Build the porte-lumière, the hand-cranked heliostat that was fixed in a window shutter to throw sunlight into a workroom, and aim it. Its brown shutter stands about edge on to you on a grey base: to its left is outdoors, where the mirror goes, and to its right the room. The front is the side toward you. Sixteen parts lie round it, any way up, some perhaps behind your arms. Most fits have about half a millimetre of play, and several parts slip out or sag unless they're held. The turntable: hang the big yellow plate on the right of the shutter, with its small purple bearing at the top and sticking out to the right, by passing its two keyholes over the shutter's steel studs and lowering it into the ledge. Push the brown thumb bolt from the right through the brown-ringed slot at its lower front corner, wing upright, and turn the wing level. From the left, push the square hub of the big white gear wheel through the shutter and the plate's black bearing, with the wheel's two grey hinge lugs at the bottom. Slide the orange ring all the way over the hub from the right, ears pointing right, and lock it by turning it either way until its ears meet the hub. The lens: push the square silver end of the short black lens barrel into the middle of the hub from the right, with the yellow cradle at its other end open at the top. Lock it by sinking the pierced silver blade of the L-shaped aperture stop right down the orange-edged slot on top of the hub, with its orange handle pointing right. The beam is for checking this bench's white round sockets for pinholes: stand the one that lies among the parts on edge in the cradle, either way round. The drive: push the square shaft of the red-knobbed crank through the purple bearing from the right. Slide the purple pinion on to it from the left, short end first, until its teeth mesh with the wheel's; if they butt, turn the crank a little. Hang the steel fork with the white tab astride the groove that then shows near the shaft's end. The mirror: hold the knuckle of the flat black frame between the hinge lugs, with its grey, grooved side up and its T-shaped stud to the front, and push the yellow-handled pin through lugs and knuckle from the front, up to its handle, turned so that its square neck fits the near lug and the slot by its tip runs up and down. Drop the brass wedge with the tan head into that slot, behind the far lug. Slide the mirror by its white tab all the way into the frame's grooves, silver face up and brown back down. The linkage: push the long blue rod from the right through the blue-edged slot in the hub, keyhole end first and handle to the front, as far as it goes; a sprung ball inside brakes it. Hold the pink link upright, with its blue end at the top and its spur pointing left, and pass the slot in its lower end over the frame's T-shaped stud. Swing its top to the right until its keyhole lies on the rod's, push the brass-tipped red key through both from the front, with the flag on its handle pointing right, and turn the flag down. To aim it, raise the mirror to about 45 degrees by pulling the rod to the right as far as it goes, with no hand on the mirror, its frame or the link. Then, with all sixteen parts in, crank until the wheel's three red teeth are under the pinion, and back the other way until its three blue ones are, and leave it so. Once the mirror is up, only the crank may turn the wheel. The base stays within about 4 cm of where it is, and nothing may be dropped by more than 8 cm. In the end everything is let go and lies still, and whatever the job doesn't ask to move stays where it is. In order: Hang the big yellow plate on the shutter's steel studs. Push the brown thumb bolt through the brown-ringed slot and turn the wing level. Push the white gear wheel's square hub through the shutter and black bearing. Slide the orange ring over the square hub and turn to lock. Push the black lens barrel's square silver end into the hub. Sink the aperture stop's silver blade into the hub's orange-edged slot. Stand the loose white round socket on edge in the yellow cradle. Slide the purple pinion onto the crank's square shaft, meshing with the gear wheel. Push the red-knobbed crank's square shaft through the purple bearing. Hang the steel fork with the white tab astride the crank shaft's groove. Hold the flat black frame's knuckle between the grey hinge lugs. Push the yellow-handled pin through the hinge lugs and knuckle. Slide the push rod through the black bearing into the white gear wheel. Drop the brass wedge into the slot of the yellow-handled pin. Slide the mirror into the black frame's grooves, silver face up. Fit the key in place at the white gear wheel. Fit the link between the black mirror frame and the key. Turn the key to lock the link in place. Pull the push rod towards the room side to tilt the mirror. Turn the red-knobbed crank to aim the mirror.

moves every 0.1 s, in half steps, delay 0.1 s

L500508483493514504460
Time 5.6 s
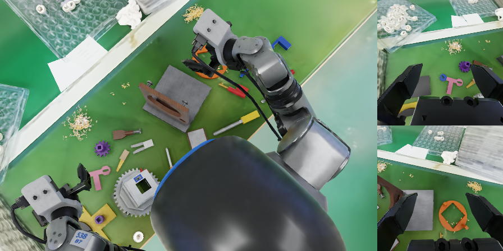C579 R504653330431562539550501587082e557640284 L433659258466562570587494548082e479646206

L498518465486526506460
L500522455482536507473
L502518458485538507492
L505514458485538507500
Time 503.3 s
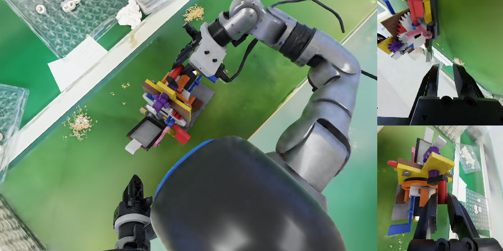C579 R495641310431561463429450550014e565617302 L473652255486562578453565440023e501645194

R492510506
R493512504
R494514503
R496516501
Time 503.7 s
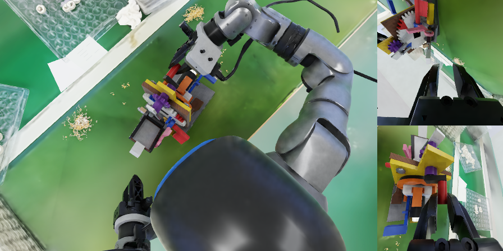C579 R493643311431561462429450550014e563619302 L473652255486562578453565440023e501645194

R497516500
R501516499
R503516497
R504516496
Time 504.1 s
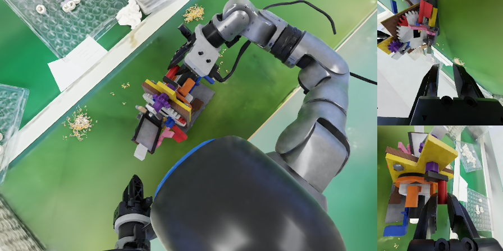C579 R493646311430561462429450550014e562620302 L473652255486562578453565440023e501645194

R507518493
R506512494
R504506496
R503502497
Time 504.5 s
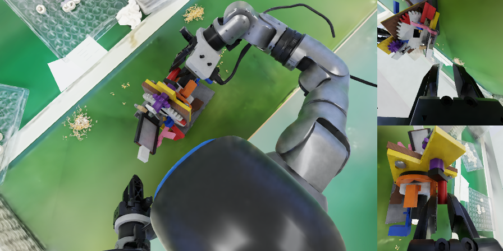C579 R493648311430561463429450550014e563621302 L473652255486562578453565440023e501645194

R503502497
R503502497
R503502497
hold
R503504497
R504506496
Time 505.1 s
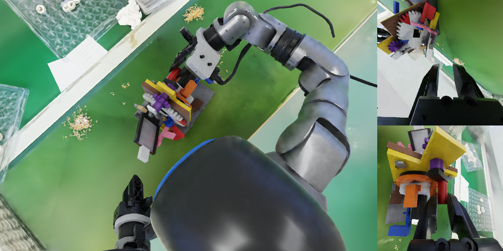C579 R493648311430561463429450550014e563621301 L473652255486562578453565440023e501645194

R503504497
hold
hold
hold
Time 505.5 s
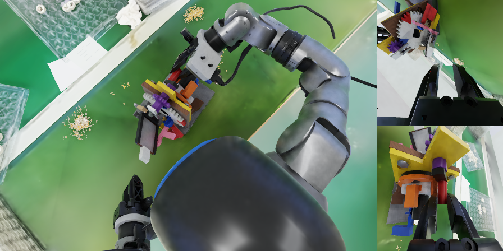C579 R494649311430561462429451550014e563621301 L473652255486562578453565440023e501645194

hold
R499498501
R497494503
R497496503
R499496501
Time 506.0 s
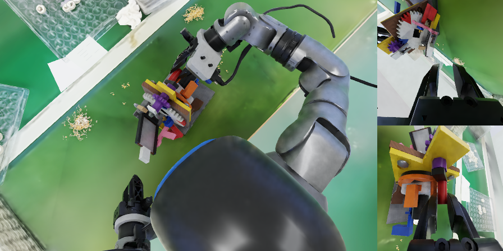C579 R494649311431561462429451550014e563621301 L473652255486562578453565440023e501645194

R499496501500502500514
R499496501500502500508
R499496501
R500500506
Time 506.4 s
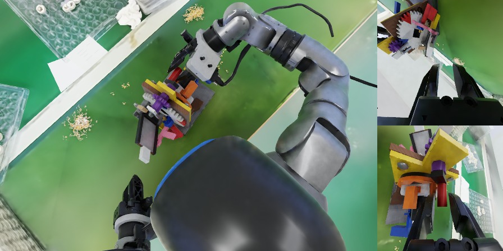C579 R493648310431561462429450549022e563621301 L473652255486562578453565440023e501645194

R500500506
R501500504
hold
hold
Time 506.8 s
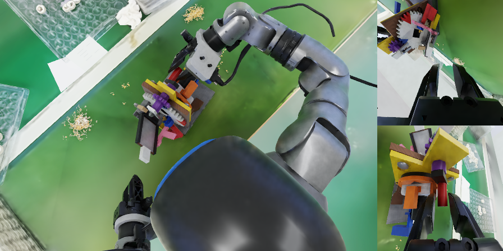C579 R493648310431562462428451549021e563621301 L473652255486562578453565440023e501645194

hold
R506494506
R511490508
R520480511
